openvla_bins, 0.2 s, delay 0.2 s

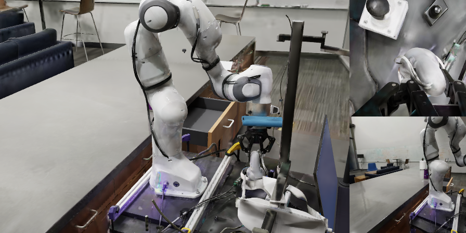R 297 160 1469, -3 98 18, -99 -4 9, 38. Camera 865, 0 -92 -39

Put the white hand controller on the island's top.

126 114 134 128 128 128 1
